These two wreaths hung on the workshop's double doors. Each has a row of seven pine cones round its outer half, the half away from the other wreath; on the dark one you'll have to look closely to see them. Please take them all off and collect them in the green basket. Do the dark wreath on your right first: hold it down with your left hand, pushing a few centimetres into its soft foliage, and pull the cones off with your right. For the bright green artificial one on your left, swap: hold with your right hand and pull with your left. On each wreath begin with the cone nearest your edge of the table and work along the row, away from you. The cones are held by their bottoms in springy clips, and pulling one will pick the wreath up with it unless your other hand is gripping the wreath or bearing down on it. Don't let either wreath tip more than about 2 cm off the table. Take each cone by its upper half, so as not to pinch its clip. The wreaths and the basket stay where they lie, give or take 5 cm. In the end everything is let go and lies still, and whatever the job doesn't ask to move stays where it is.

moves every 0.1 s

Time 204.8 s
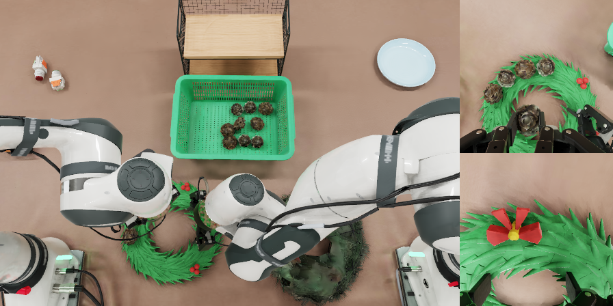C569 R471757290459591492519501402089e577621285 L453723295486599508579507560030e363594268

R503516499 L532505555505503504490
R503516499 L531505557505505504490
R503516499 L529506556505506504490
R503516499 L528506557506507504490
R503516499 L527506558506508504490
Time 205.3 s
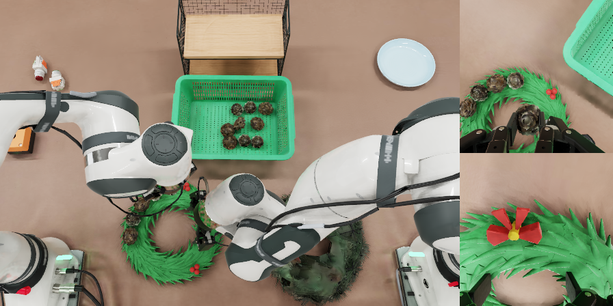C569 R471757290459591492519501402089e577621285 L462720311486599510583506556030e373593272

R503516499 L527506557506508504490
R503516499 L527506558506508503490
R503516499 L526507560506509503490
R503516499 L525508558506509503490
R503516499 L525508560507509503490
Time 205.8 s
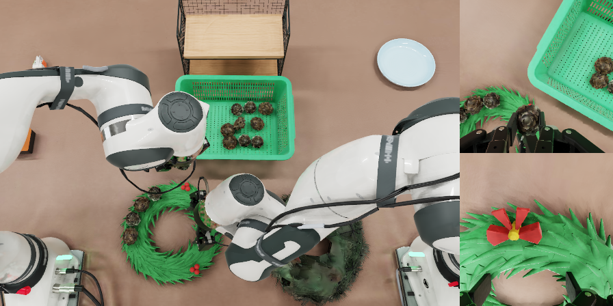C569 R471757290459591492519501402089e577621285 L469717326488598513588505547030e381594275

R503516499 L526509561507509502490
R503516499 L526509560507509502490
R503516499 L526510561507510502490
R503516499 L526510562507510502490
R503516499 L525511561506510502490
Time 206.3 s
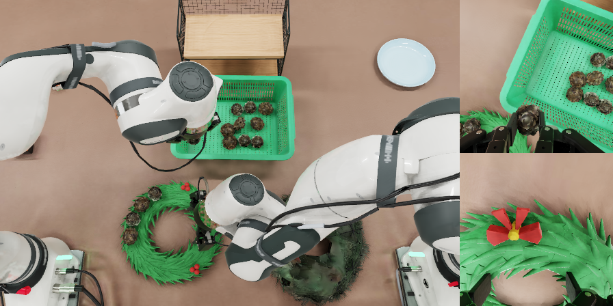C569 R471757290459591492519501402089e577621285 L475714343491598518593502538030e389596278

R503516499 L525512562506510502490
R503516499 L525513562506510502490
R503516499 L525514559506510502490
R503516499 L526520559505509502490
R503516499 L526526558505509502490
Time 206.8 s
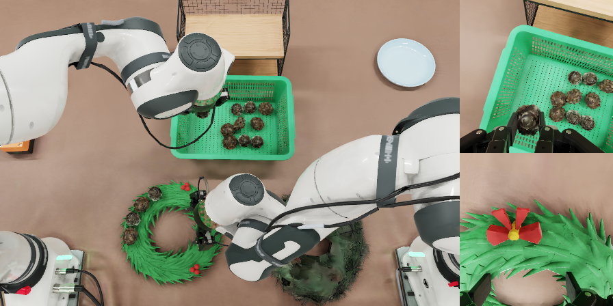C569 R471757290459591492519501402089e577621285 L481712360493597523597501526030e396599282

R503516499 L526531556504509501490
R503516499 L524542551504509501490
R503516499 L523551546503509501490
R503516499 L520555541503508501490e548531522
R503516499 L520560536503508500490e547532521
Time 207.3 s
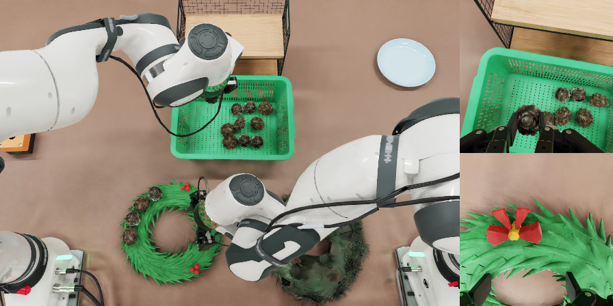C569 R471757290459591492519501402089e577621285 L486721374497596526599499515030e406604288

R503516499 L519563533505508500490
R503516499 L518563529505508500490
R503516499 L516565522505507500490
R503516499 L513565518504507500490
R503516499 L510562516503506500490
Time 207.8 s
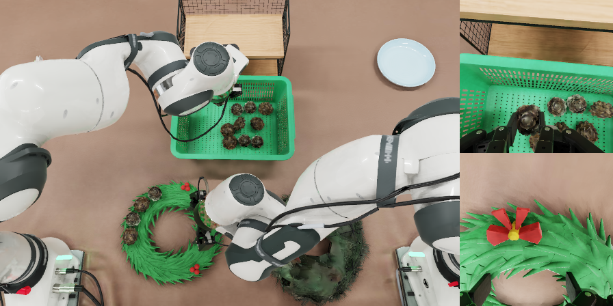C569 R471757290459591492519501402089e577621285 L490737380501595530600497507030e416611292

R503516499 L506553515502505501490
R503516499 L505547513502504501490
R503516499 L505543511
R503516499 L505540509
R503516499 L504539507
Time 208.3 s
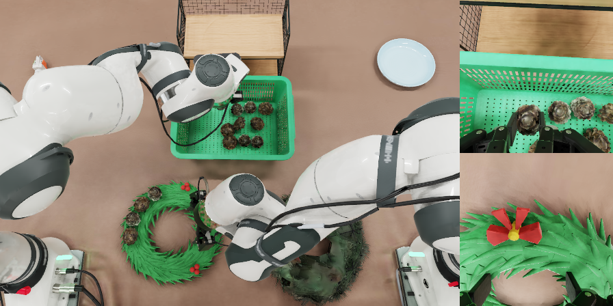C569 R471757290459591492519501402089e577621285 L490746381501595532600497504030e420616295

R503516499 L504537507
R503516499 L503536507
R503516499 L503533507
R503516499 L501531505500501501522
R503516499 L499530503499500501522
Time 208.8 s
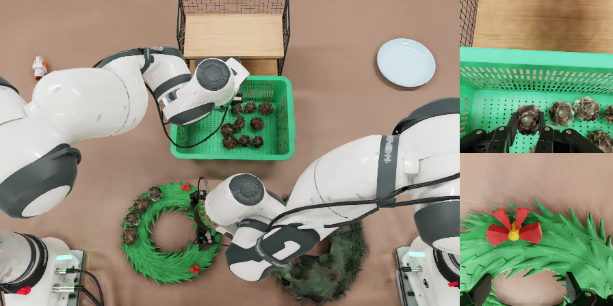C569 R471757290459591492519501402089e577621285 L490749381501595532600498503033e422618296

R503516499 L498529501498500502522
R503516499 L499528501498500502515
R503516499 L499527501
R503516499 L499527501
R503516499 L500526501
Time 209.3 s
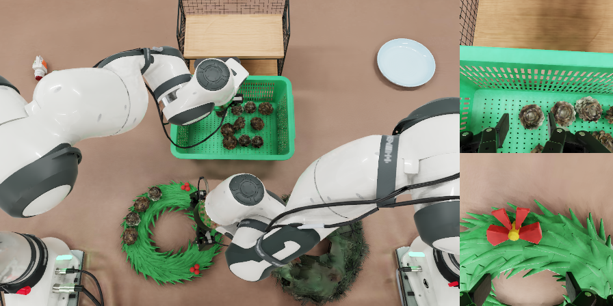C569 R471757290459591492519501402089e577621285 L490750381501595532600498503051e422618296

R503516499 L500526501
R503516499 L500526501
R503516499 L500526501
R503516499 L499526501
R503516499 L500525502
R503516499 L500520503
R503516499 L501514502
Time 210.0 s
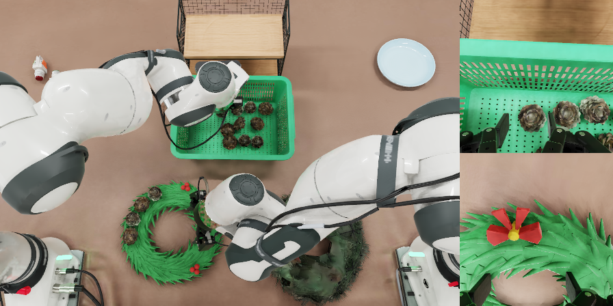C569 R471757290459591492519501402089e577621285 L490754381500595530600499503051e424620297

R503516499 L501510501
R503516499 L500509501
R503516499 L499509500
R503516499 L499510500
R503516499 L499510500
R503516499 L499510500
R503516499 L499510500
R503516499 L499510500
R503516499 L499509500
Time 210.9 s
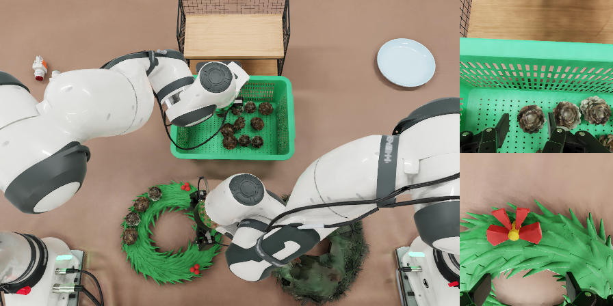C569 R471757290459591492519501402089e577621285 L490755381499595530600500503051e424621298

R503516499 L500507501
R503516499 L501504501
R503516499 L501501501
R503516499
R503516499
R503516499
R503516499 L501486500
R503516499 L501471500499501499500
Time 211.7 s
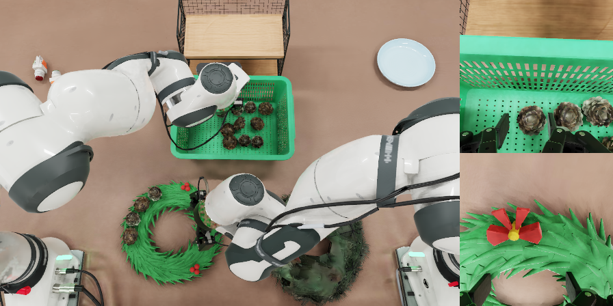C569 R471757290459591492519501402089e577621285 L490756382499595530600500503051e425622298

R503516499 L499452497495502500500
R503516499 L495435492491502502500
R503516499 L489425483489503502500
R503516499 L485422476487503502500
R503516499 L479432461486504503500
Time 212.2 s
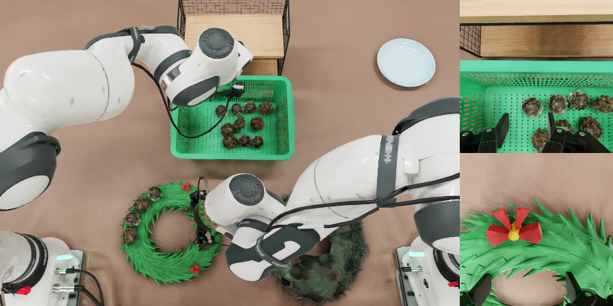C569 R471757290459591492519501402089e577621285 L490735380499598519600501499051e415613296

R503516499 L474444450486504503500
R503516499 L472464445487503503505
R503516499 L470481443487503503505
R503516499 L470493447489502503505
R503516499 L469500449489502503500
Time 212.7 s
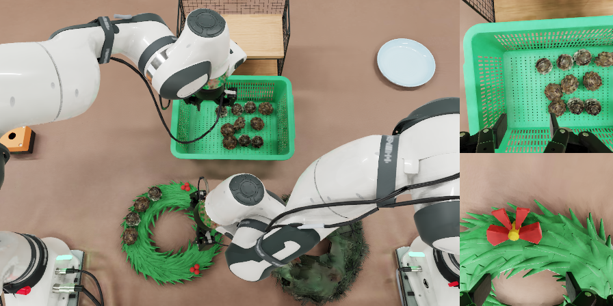C569 R471757290459591492519501402089e577621285 L484723363496600504600504494057e405605291

R503516499 L469502449489502503500
R503516499 L469502451490502503500
R503516499 L469502451490502502505
R503516499 L468501450490502502505
R503516499 L468500451490502502500
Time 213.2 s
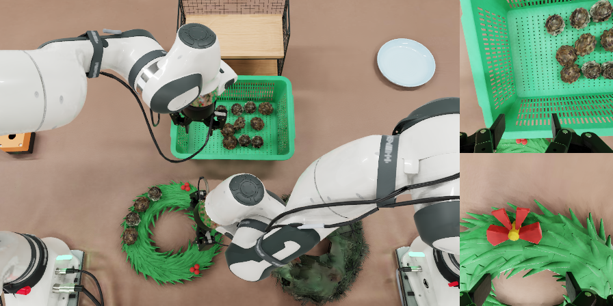C569 R471757290459591492519501402089e577621285 L477727347493599490599506490061e401602288

R503516499 L467500451490502502500
R503516499 L466500450491502502500
R503516499 L467500452491502502500
R503516499 L466500452492502502500
R503516499 L465500451492501502500
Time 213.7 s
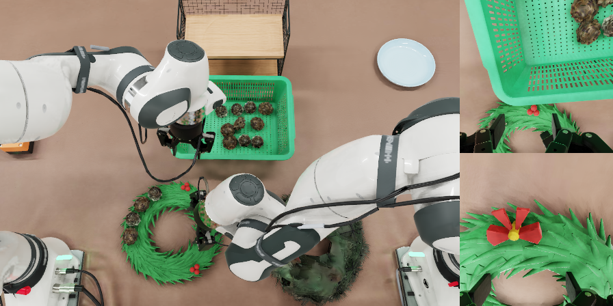C569 R471757290459591492519501402089e577621285 L469729331490597479599507486061e396599284

R503516499 L466500453492501502500
R503516499 L464500452493501502507
R503516499 L463500452495501502507
R503516499 L464499454496501501507
R503516499 L463499453
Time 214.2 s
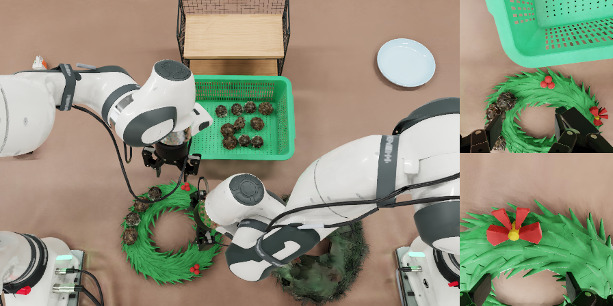C569 R471757290459591492519501402089e577621285 L459732316487595470598508483068e390597280

R503516499 L462500454
R503516499 L463500456
R503516499 L462502457501498499505
R503516499 L461502458502498498505
R503516499 L462503460502497498500
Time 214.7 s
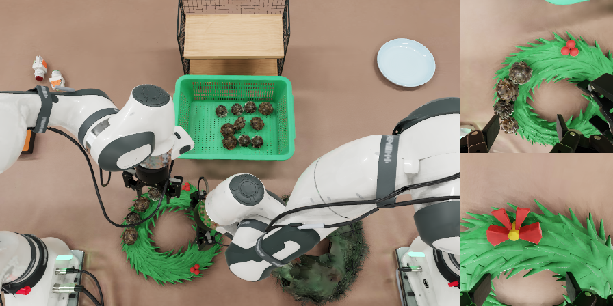C569 R471757290459591492519501402089e577621285 L448734302486594468598508481073e380594274

R503516499 L462504460503497498500
R503516499 L462506459503497499500
R503516499 L464507460503497499500e450500481
R503516499 L467514463503497499500e459501486
R503516499 L471518468503496498500
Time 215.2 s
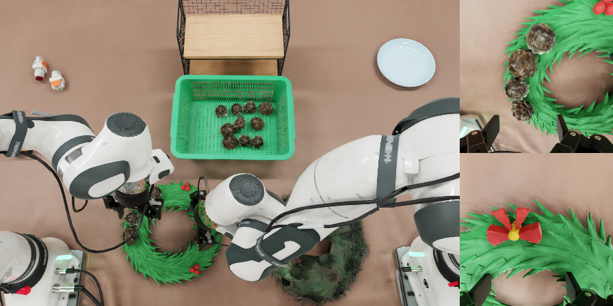C569 R471757290459591492519501402089e577621285 L437738290486594469598508480073e370593269

R503516499 L475520474502496499500
R503516499 L479518479502496499500
R503516499 L486516486502497499500
R503516499 L491515490502497499500
R503516499 L495514493501497499500
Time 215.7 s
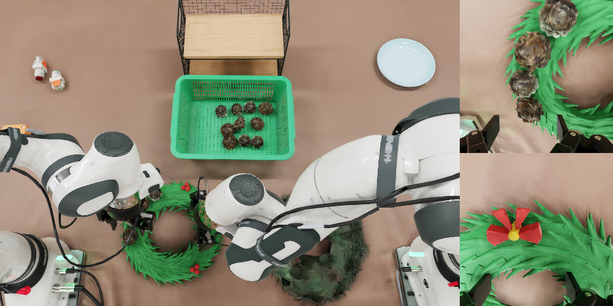C569 R471757290459591492519501402089e577621285 L432744285487594470598507481073e369593268

R503516499 L495514494
R503516499 L496514496
R503516499 L495515496
R503516499 L495516497
R503516499 L495515497
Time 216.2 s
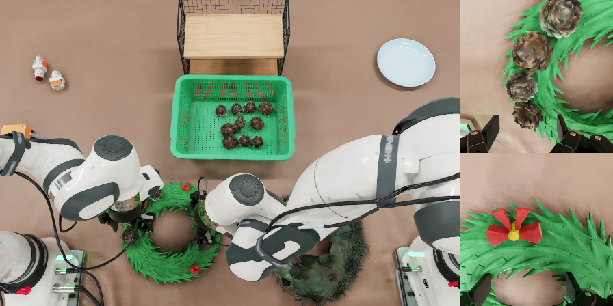C569 R471757290459591492519501402089e577621285 L432747284488595470598507483073e372593270

R503516499 L495512497
R503516499 L495509497
R503516499 L496506497
R503516499 L497504497
R503516499 L497503497
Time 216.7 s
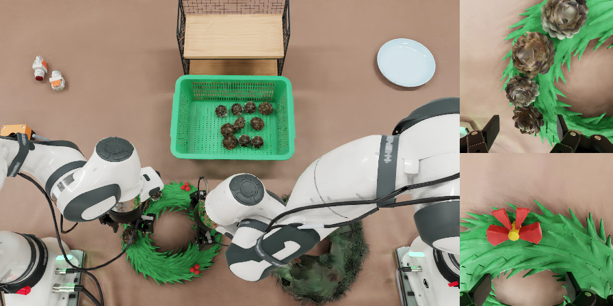C569 R471757290459591492519501402089e577621285 L431749284488595470598507483073e375593271

R503516499 L497503497
R503516499 L497503497
R503516499 L497503497
R503516499 L496503497
R503516499 L496503498
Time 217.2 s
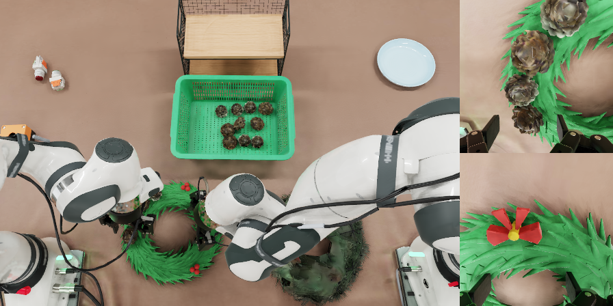C569 R471757290459591492519501402089e577621285 L431749284488595470598507483073e374593271

R503516499 L497502498
R503516499 L498501499
R503516499
R503516499
R503516499
R503516499
R503516499
R503516499
R503516499
R503516499 L500501499500500500480
R503516499 L500502499500500500480
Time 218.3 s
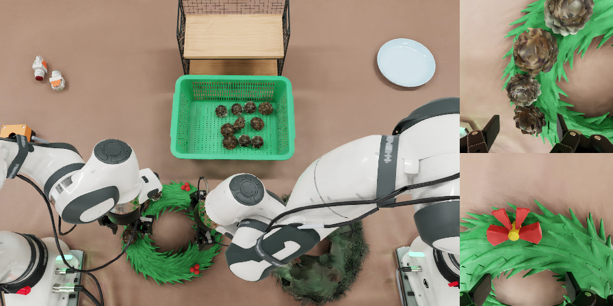C569 R471757290459591492519501402089e577621285 L431750284488595470598507483065e374593271

R503516499 L500502499500500500460
R503516499 L500502500500500500460
R503516499 L500502500500500500460
R503516499 L501501500500500500462
R503516499 L501501500500500500462
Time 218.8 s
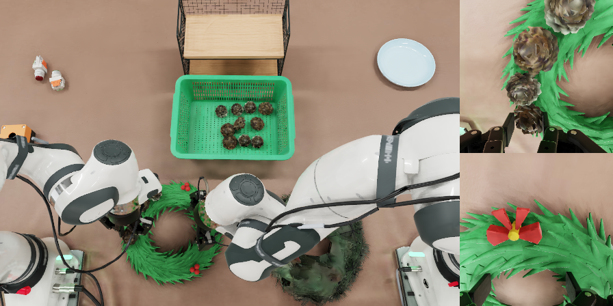C569 R471757290459591492519501402089e577621285 L431750283488595470598507483038e374593271

R503516499 L501501500500500500462
R503516499
R503516499
R503516499
R503516499
R503516499 L500497500
R503516499 L500493500
R503516499 L499489500
R503516499 L499486500
R503516499 L499486500
R503516499 L499486500
R503516499 L499486500
R503516499 L499486500
R503516499 L499486500
R503516499 L499488501
R503516499 L499492501
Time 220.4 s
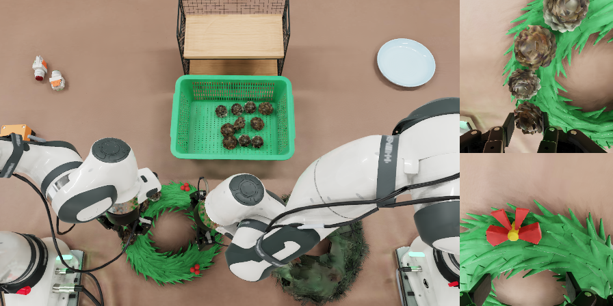C569 R471757290459591492520501402089e577621285 L431747283488594469598507484038e371593270

R503516499 L498496502
R503516499 L496500503
R503516499 L496502503
R503516499 L495502503
R503516499 L495502503
R503516499 L495502503
R503516499 L495502503
R503516499 L495502503
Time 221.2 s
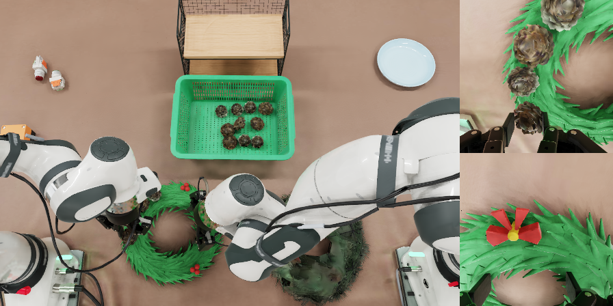C569 R471757290459591492520501402089e577621285 L431746283489594469598506484038e369593269

R503516499 L496502503
R503516499 L497502502
R503516499 L499501501
R503516499
R503516499
R503516499 L500487501502500500490
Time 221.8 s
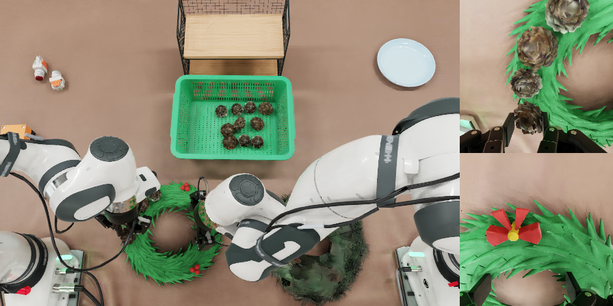C569 R471757290459591492520501402089e577621285 L430746283488594470598507483038e368593269

R503516499 L501473502
R503516499 L509457510504500498490
R503516499 L518445519506500496490
R503516499 L526452529507499495490
R503516499 L530464534507499496490
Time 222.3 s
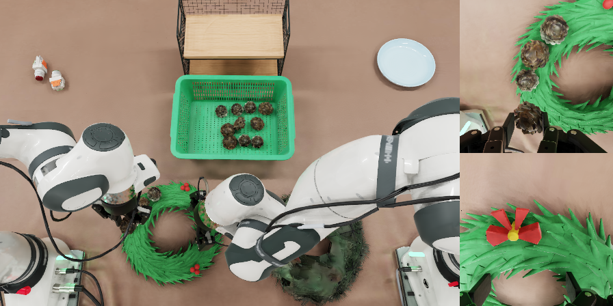C569 R471757290459591492520501402089e577621285 L434732289490596475599506484038e357594264

R503516499 L529478533506500497490
R503516499 L530488534505501499490
R503516499 L532493536505501500490
R503516499 L533496536504501500490
R503516499 L536499538505501501490
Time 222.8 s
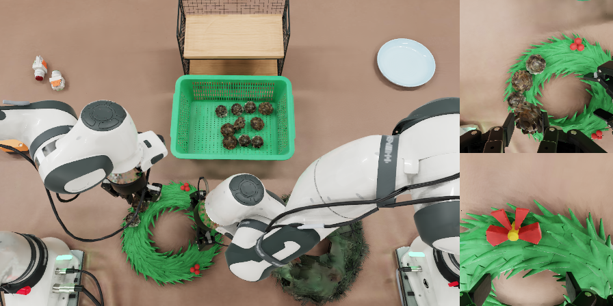C569 R471757290459591492520501402089e577621285 L442724301495599484599502485038e358594263

R503516499 L538500540505501500490
R503516499 L539502540505501500490
R503516499 L540502541505501500490
R503516499 L541503542505500499490
R503516499 L540503541505500499490
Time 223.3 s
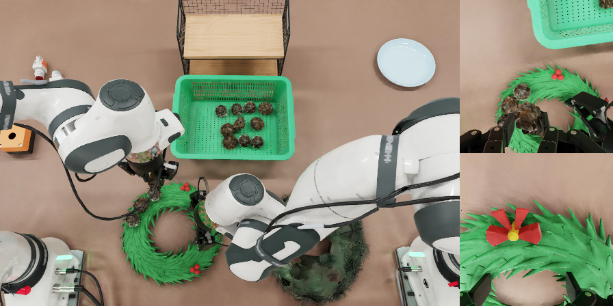C569 R471757290459591492520501402089e577621285 L453720315497600491599502486038e367593267

R503516499 L540503542505500499490
R503516499 L540503542505501499490
R503516499 L540504541505501499490
R503516499 L541505542504501500490
R503516499 L541506543504501500490
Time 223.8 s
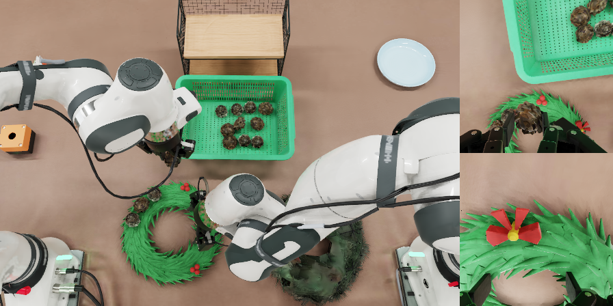C569 R471757290459591492520501402089e577621285 L463716328500600497599500486038e375594272

R503516499 L541507543503501500490
R503516499 L541514543
R503516499 L541520544
R503516499 L539524542
R503516499 L536536539499503501490
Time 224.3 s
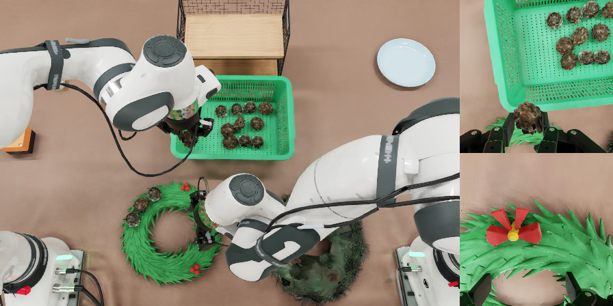C569 R471757290459591492520501402089e577621285 L473716341500600501599500488038e386596279

R503516499 L534545535499503501490
R503516499 L532550530499503501490
R503516499 L531555526499503499490
R503516499 L530558522499503498490
R503516499 L528558519499503497490
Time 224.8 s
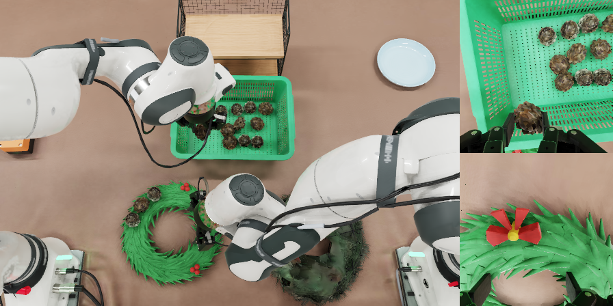C569 R471757290459591492520501402089e577621285 L480729351499600502599501488038e399601287

R503516499 L524561514499503498490e547528520
R503516499 L520560511498503498490e544528518
R503516499 L517558508499503498490
R503516499 L516548506499503498490
R503516499 L514542504
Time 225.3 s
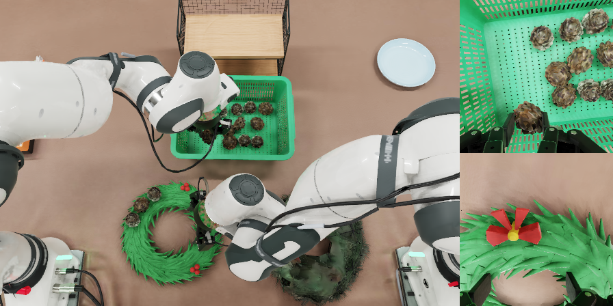C569 R471757290459591492520501402089e577621285 L482744354500600502599500487038e409607292

R503516499 L512537503
R503516499 L511534502
R503516499 L511533501
R503516499 L511531501
R503516499 L511530501
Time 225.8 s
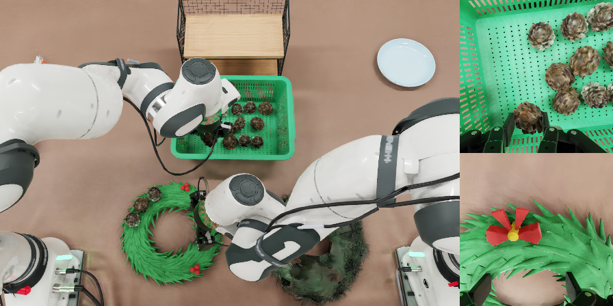C569 R471757290459591492520501402089e577621285 L483750354501600502599500487038e412609294

R503516499 L511527501
R503516499 L508525499498502500514
R503516499 L506524497498502501513
R503516499 L504523495497502501513
R503516499 L505521496497502501509
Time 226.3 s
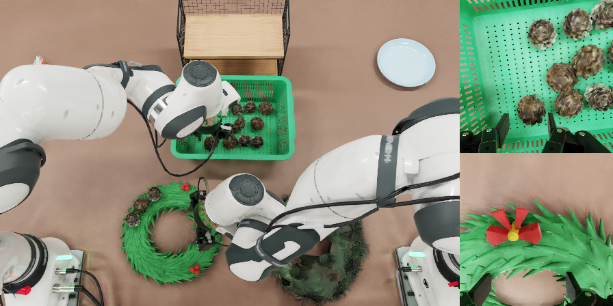C569 R471757290459591492520501402089e577621285 L483752354500600502599500487051e413611294

R503516499 L505520496497502501500
R503516499 L506519496497502501500
R503516499 L506519497498502501500
R503516499 L506519497498502500500
R503516499 L506519497498502500500
R503516499 L506519497498502500500
R503516499 L506519497498502500500
R503516499 L506519497498502500500
R503516499 L506517498
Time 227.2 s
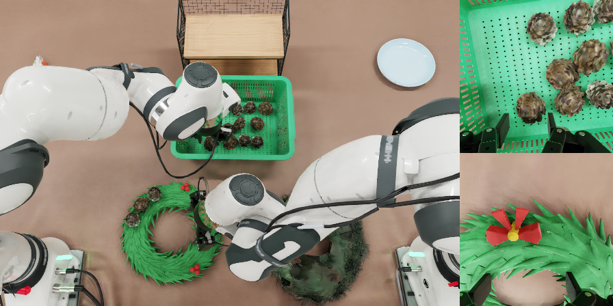C569 R471757290459591492520501402089e577621285 L483754353500600500599500486051e414611295

R503516499 L505514501
R503516499 L504508503
R503516499 L503503504
R503516499 L501500504
R503516499 L501499503
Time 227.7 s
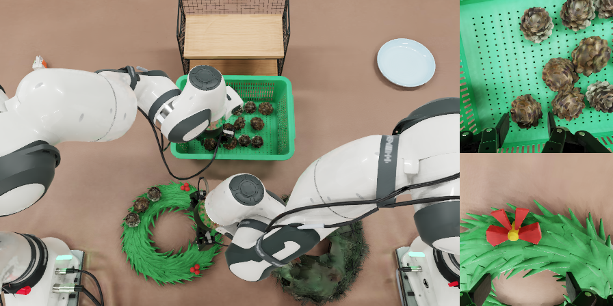C569 R471757290459591492520501402089e577621285 L484757353499600499599501486051e417613295

R503516499 L500499502
R503516499
R503516499
R503516499 L500486501500501500500
R503516499 L500472501
R503516499 L497453499497503500500
R503516499 L492436494495505501500
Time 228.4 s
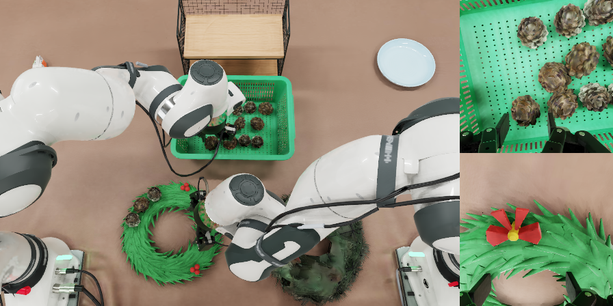C569 R471757290459591492520501402089e577621285 L485752354499600499599501484051e415612294

R503516499 L484425489493506502500
R503516499 L478422484493506502500
R503516499 L466432476492507502500
R503516499 L456443470492508502500
R503516499 L449465466493507502507
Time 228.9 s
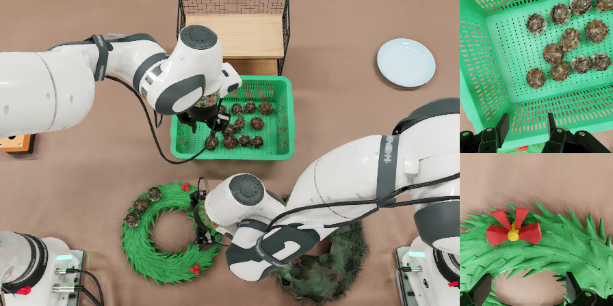C569 R471757290459591492520501402089e577621285 L479728348496599490597501475051e402603288

R503516499 L446481464494506502507
R503516499 L448492465495505501507
R503516499 L449499465495505501500
R503516499 L450502465495505501500
R503516499 L453503467495504501500
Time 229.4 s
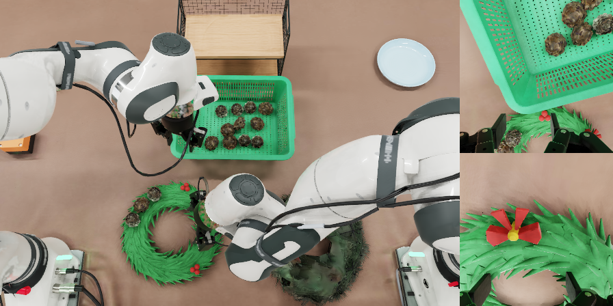C569 R471757290459591492520501402089e577621285 L464727337493598483595501468058e391597283

R503516499 L455503465496503501507
R503516499 L456503464497503500507
R503516499 L458502465498502499507
R503516499 L460502463
R503516499 L461503462
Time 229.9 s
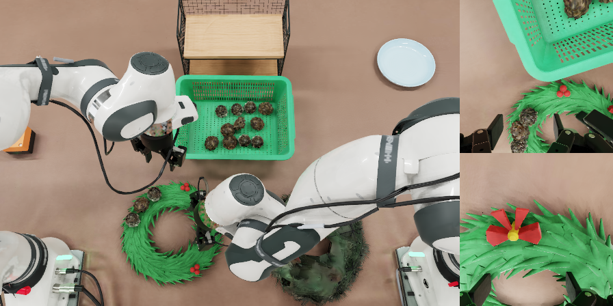C569 R471757290459591492520501402089e577621285 L451730325490597478594502465065e383595278

R503516499 L463503463502500498500
R503516499 L465503459502500498506
R503516499 L467503457503500498506
R503516499 L471503458503500498506
R503516499 L472505457504499498500
